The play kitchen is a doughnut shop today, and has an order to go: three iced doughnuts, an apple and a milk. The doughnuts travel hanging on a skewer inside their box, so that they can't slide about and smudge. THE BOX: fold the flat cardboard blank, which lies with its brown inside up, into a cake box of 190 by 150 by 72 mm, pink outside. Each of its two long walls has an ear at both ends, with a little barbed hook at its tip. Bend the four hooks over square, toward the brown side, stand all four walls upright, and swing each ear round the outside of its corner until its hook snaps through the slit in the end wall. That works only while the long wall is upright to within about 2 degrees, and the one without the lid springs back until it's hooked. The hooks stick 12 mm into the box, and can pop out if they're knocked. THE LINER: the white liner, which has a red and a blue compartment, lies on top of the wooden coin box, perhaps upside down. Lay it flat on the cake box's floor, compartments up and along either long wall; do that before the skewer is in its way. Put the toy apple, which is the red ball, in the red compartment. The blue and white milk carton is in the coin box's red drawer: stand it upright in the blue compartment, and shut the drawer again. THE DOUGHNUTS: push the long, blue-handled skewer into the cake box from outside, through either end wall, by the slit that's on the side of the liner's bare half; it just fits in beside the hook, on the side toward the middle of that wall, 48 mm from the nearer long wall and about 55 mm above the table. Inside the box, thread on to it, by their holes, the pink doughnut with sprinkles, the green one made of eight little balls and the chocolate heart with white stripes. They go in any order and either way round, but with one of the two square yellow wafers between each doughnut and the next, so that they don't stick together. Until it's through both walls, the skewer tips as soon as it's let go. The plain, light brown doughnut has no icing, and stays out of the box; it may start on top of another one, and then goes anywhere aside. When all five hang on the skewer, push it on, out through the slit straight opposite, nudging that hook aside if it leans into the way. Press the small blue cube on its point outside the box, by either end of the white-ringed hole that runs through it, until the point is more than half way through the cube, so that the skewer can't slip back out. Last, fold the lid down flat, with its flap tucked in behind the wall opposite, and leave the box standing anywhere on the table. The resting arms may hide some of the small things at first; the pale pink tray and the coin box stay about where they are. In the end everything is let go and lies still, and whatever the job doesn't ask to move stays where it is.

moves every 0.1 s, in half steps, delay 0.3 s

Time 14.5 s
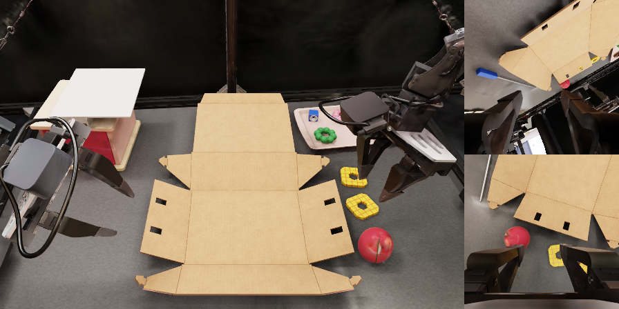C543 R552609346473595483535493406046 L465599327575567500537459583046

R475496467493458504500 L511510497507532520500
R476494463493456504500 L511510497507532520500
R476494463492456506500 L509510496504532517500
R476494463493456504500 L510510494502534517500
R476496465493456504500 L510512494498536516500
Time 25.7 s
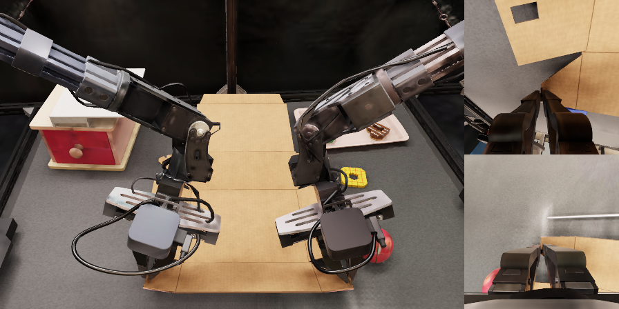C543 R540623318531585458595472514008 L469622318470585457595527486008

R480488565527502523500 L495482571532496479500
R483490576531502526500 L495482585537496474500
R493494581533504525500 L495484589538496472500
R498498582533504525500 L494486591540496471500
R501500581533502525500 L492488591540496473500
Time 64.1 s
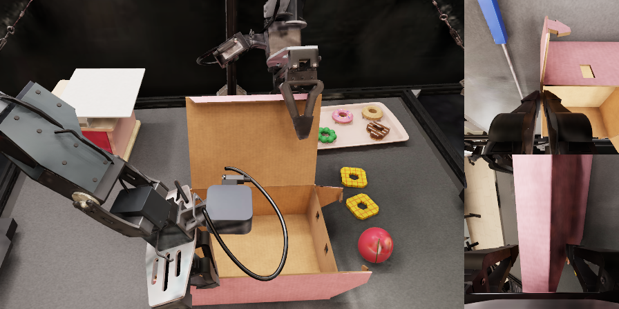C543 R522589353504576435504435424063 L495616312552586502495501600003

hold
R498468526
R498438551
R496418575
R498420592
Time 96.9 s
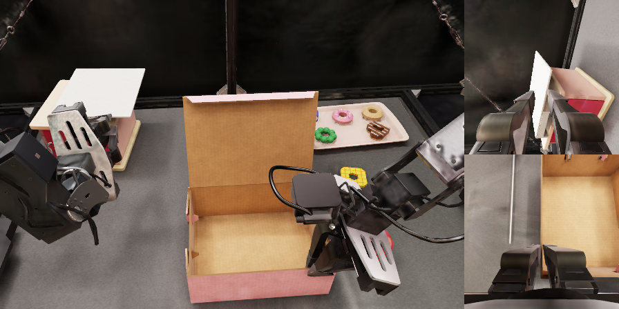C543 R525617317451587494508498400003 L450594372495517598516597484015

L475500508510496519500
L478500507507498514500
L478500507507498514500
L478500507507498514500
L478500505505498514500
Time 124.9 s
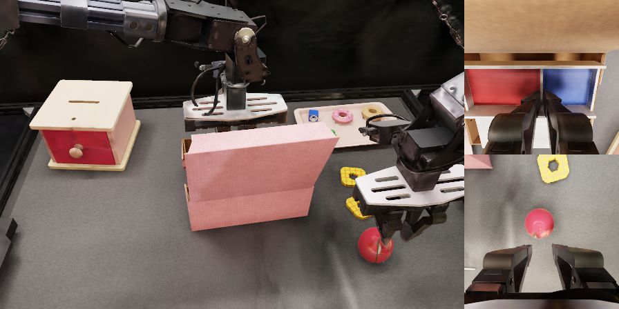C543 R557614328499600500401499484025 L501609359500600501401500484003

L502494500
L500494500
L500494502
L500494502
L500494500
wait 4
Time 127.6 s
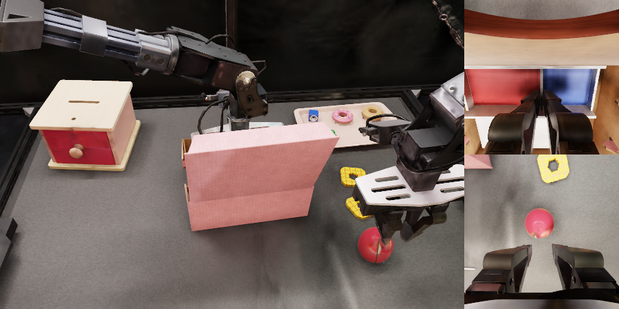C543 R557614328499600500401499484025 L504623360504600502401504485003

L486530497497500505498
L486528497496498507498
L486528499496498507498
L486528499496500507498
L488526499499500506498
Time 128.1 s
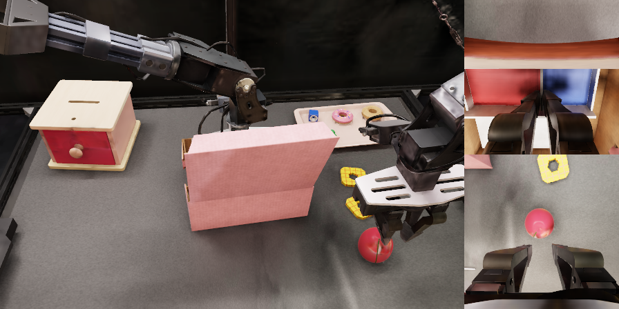C543 R557614328499600500401499484025 L504626360504600502401504485003

L490518498
L492512500
L496506501
L498504501
hold
hold
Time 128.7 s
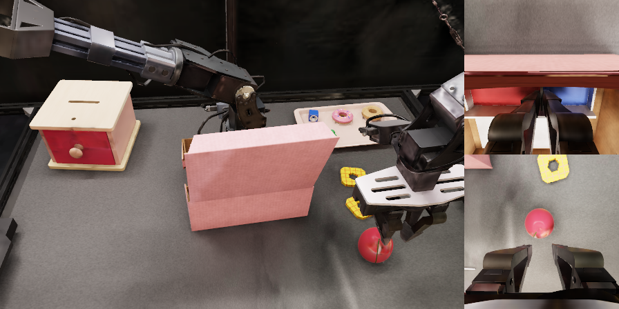C543 R557614328499600500401499484025 L503629359501600501401501485003

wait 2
R499502506500500500537 L500496500498500500540
R495502513500500500537 L500492500500500502540
R496504517500500500524 L500476500500500500531
R493504521500502500505 L501460502500500500512
R493504521 L508436502
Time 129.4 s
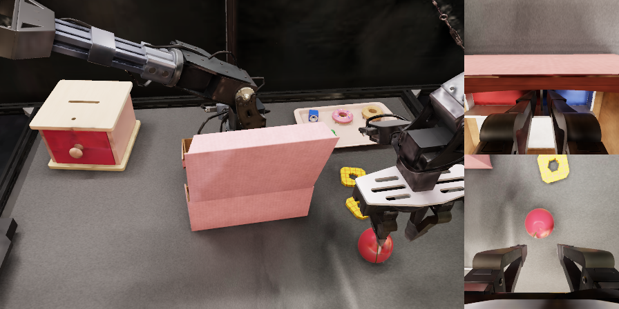C543 R557615328499600500401499484048 L502629359501600501401501485022

R495504521 L511416505
R493502521 L512406503502500492500
R491502520 L509406504502500492500
R494508515 L482422508506502493500
R494512509 L454436511510504494500
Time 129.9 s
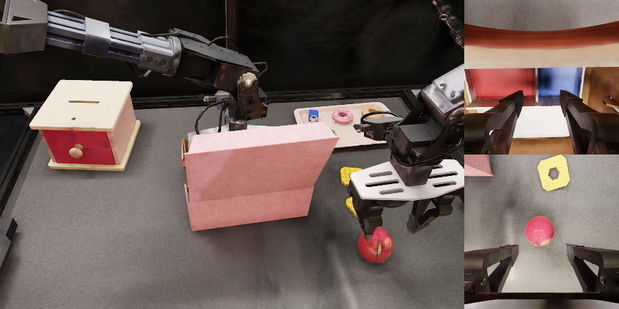C543 R556615332500600500401500484062 L501622359498600500401498485043

R497516505 L435452515511504497500
R501518506 L425468519513504497500
R502520507 L421476518515506498500
R506522508 L420482517515508499500
R507524506 L421484518515508499500
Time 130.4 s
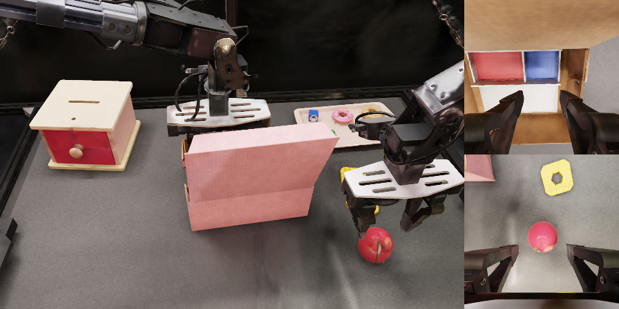C543 R555617333499600500401499484062 L493611360499600505401500486043

R507524506 L419488521516508500500
R507522506 L420490517517506498500
R509522506 L420490517517508498500
R509522506 L418494517515508499500
R507522506 L419496519515508499500
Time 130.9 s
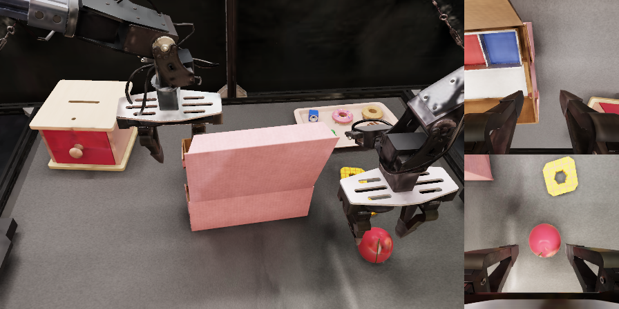C543 R554621333499600500401498484062 L475608363499599516400501492043

R509524506 L419498519516506500500
R509524506 L417500519516506502500
R508522508 L420502517514508501500
R511516507 L420504517514508501500
R509510506 L417504519516508502500
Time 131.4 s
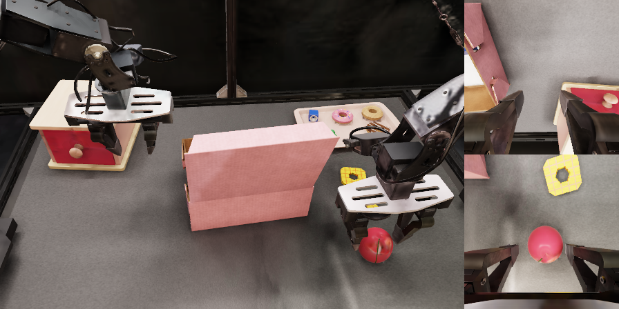C543 R554625333499600500401498484062 L458607367501596527400502497043

R509506506 L420506517516508502500
R509506506 L419514519514506501500
R509506506 L425520519512506503500
R511506507 L434522517510504502500
R507502506 L452518513506504501500
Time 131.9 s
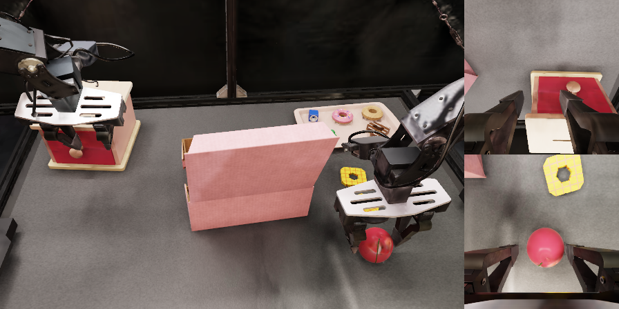C543 R554626333498600500401498484062 L440608370502592538400502503043

R503502503 L474524514
L488530516
L497534514
L498526510
L498522508
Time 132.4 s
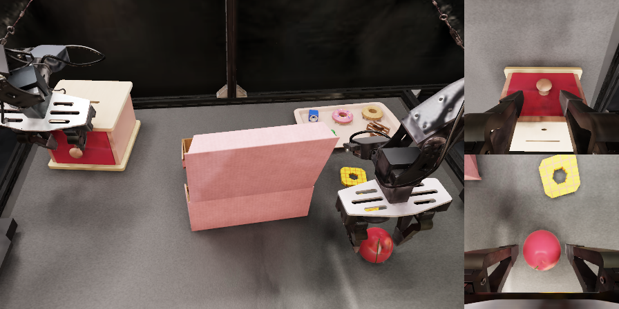C543 R555627334499600500401499484062 L429611374504590544400502505043

L498522508
L496522507
L497522505
L496522507
L497520505
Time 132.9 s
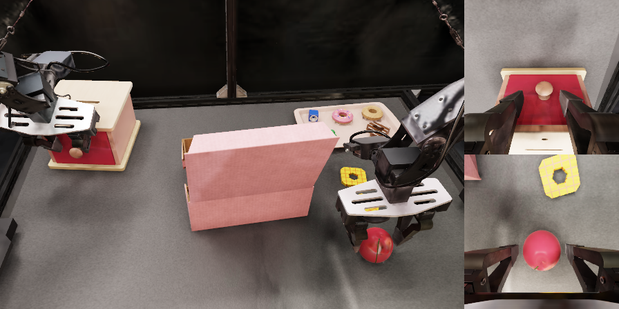C543 R555627334499600500401499484062 L429615376504590544400501506043

L495520505
L495516503
L498512501
L496510499
L498510500
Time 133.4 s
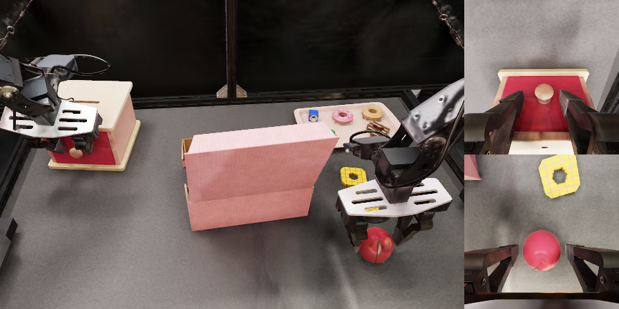C543 R555627334499600500401499484062 L429617378504590544400501506043

L498510500
L498510500
L498506500
L498504500
hold
hold
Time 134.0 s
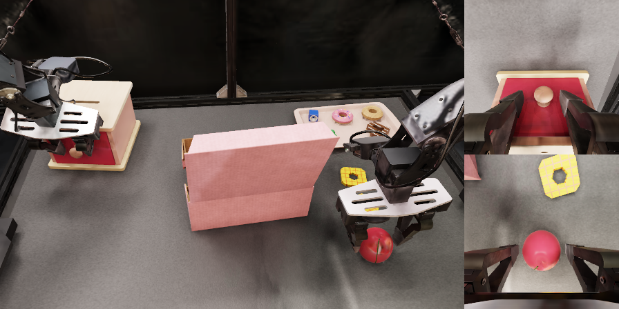C543 R555627334500600500401500484062 L429618378503590544400501506043

hold
R500500500500500502460 L498500500500500500460
R500500500498500501460 L498500500500500500460
R500498500500500500460 L500500500500500500470
R500500500500500500460 L502500500500500500477
R500498500500500500460 L500498500500500500477
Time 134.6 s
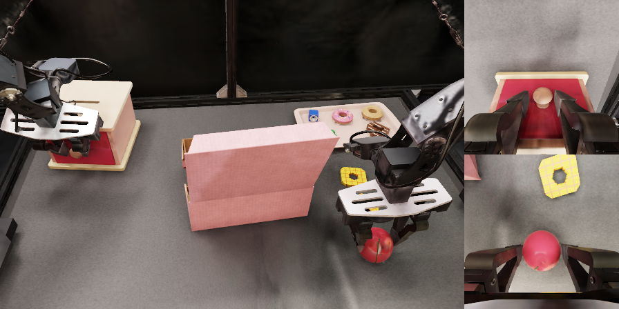C543 R555627334499600500401499484049 L429619378503590543400500506027

L500500498500500500477
R501472504 L500500475
R502446507 L498500450
R501436531 L497500435
R498436551 L497500435
R497452553 L497500452
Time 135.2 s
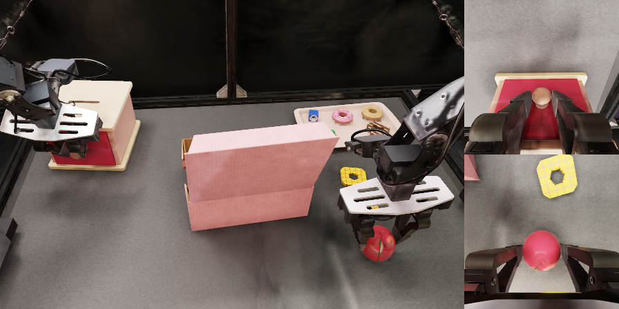C543 R556625334500600500401500484049 L429619376503590543400500505024

R494460558 L496500456
R492464566 L497500454
R492462576 L497500452
R485462579 L497502452
R478462579 L497500452
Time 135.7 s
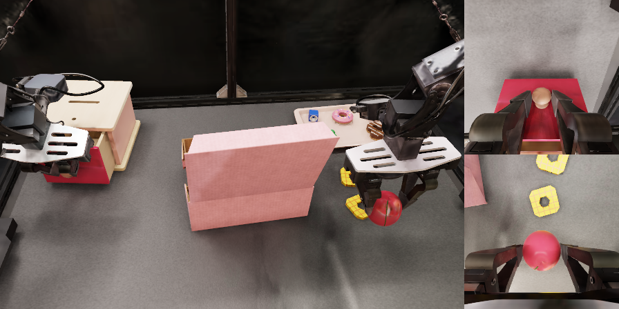C543 R558615344501600499401501484049 L428619364503590543400501505024

R475464576 L495502452
R464468571 L497502468
R451468566 L499500485
R446470559 L499500494
R432476543 L499502496
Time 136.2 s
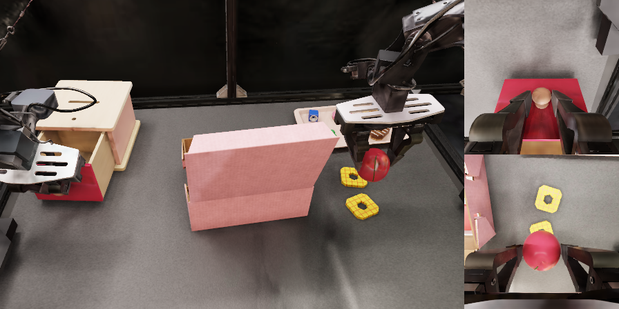C543 R556608361500600499401500484049 L428619354503590544400501505024

R419480527 L499502496
R417484519 L499502496
R416492498
R412498482
R412500472
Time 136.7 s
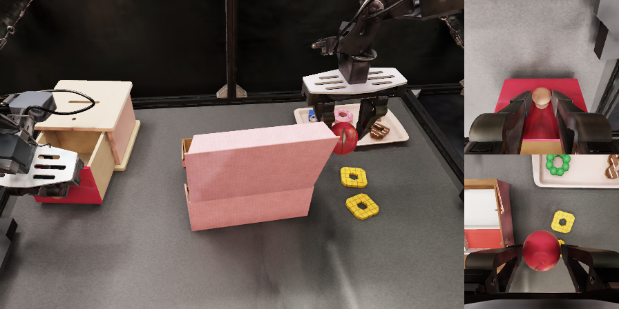C543 R544604371501600499401500485049 L428619353503590544400501505024

R416508465
R417512461
R422516458
R430528458501498504490
R437538462501498506490
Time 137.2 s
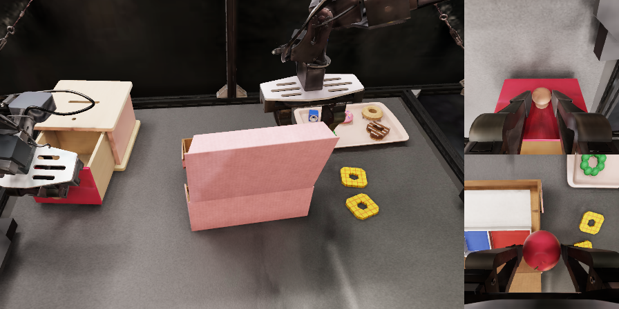C543 R528606368501600499401501485049 L428619353503590544400501505024

R445538466501498506490
R457522475501498506490
R471520485
R480522489
R483522492
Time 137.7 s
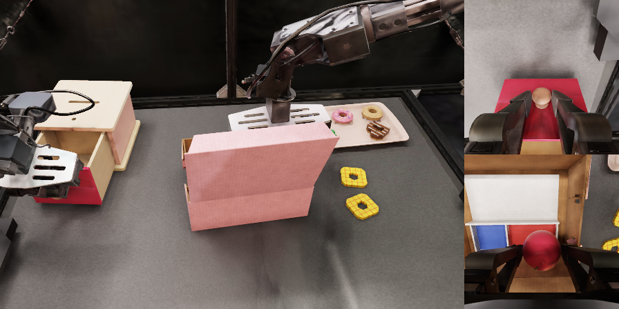C543 R517616361501600499401501485049 L428619353503590543400501505024

R490514491
R494514492
R494514490
R496514491
R496512491
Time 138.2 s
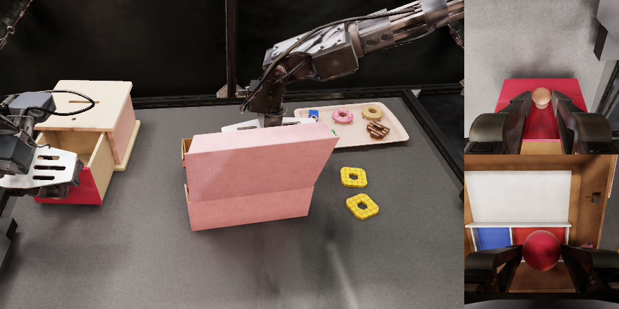C543 R515621360499600499401499485049 L428619353503590543400501505024

R496512491
R494510492
R494510490
R496508493
R496502493
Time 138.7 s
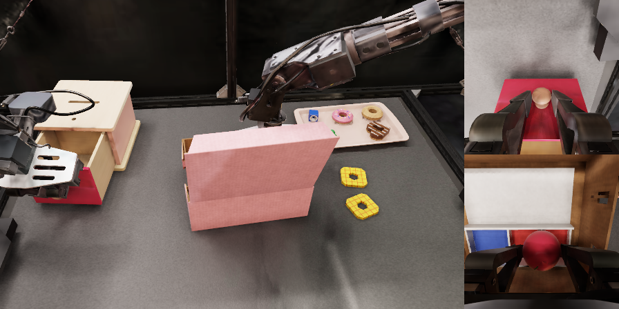C543 R515624360499600499401499485049 L428619353503590543400501505024

R494498490
R496498491
R496498491
R496498491
R496498493
R496498493
R496498493
R498498493
R497498495
R497498495
R497498495
R499498496
R499498496
hold
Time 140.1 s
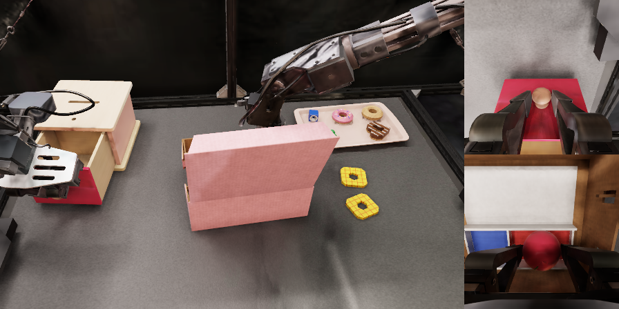C543 R514626360499600500401499484049 L428619353503590543400501505024

hold
hold
R502500509
R501500511
R502498509
R502500509
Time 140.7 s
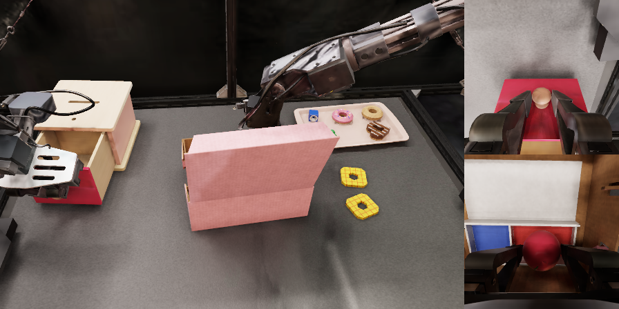C543 R514625358499600499401498484049 L428619353503590543400501505024

R502496507500502498515 L501496496500500500523
R501492506500500498515 L500494492500500502523
R499474506500500500513 L500472492500502500519
R495458505 L501448496
R492438506 L506422501
R490420508501502506500 L510406502
R488412505502502507500 L510416525490500498500
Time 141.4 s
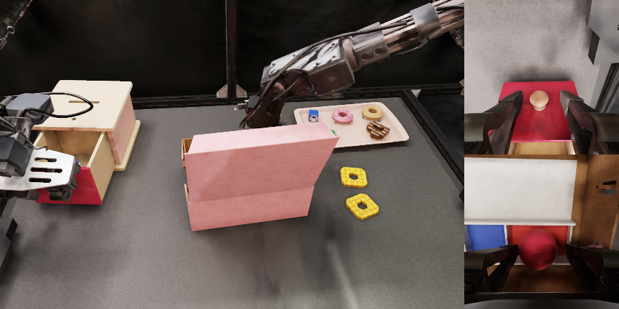C543 R515625358502600499401501483062 L427617351502591542400499506045

R489410503502500507500 L511434546477500501500
R500424516501484502500 L510462568469496499500
R511440530500470498500 L510482575466494498500
R514458534501462496500 L514508569468496496500
R514468536501460494500 L515526563468496496500
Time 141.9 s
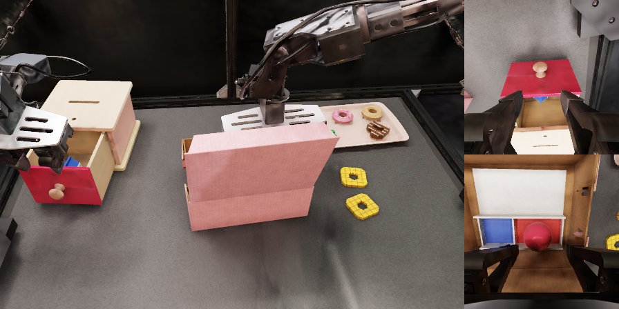C543 R516612358502600499402501482062 L428604355501594533400498510045

R512474534501458494500 L514546543481498495500
R511478530501458494500 L510558525493498496500
R511482531501458494500 L509564515
R511484531501458494500 L502572507
R511488531499460494500 L501544506
